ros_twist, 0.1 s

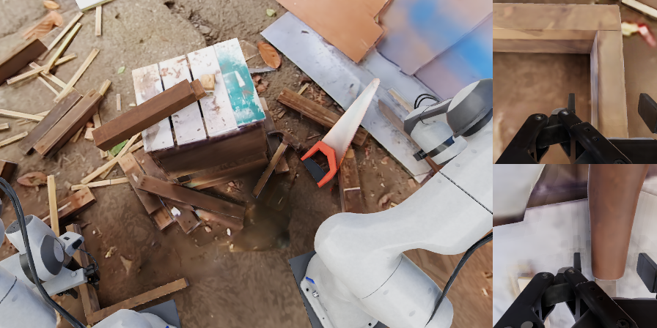R 275 -774 46, 8 -8 -99, -24 97 -9, 59. L 188 460 27, -54 -3 -84, -6 100 0, 65. Camera 68 -37 1187, 30 -10 -95, -31 -95 0

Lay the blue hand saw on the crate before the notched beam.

right_twist: {linear: {x: -0.007, y: 0.010, z: 0.091}, angular: {x: 0.00, y: 0.00, z: 0.00}}
right_gripper: {position: 0.059}
left_twist: {linear: {x: 0.031, y: 0.001, z: 0.079}, angular: {x: 0.00, y: 0.00, z: 0.00}}
left_gripper: {position: 0.066}
